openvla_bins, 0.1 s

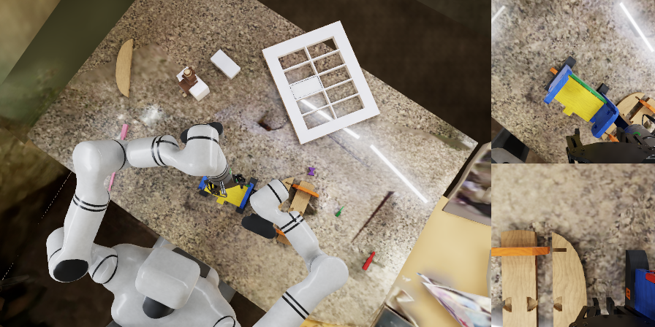R 57 115 1136, -1 11 99, -92 -39 4, 16. L -45 67 938, 10 30 95, 97 -26 -2, 61. Camera 1163, 1 -11 -99

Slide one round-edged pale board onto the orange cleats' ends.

128 128 129 128 128 128 64 128 128 128 128 128 128 255
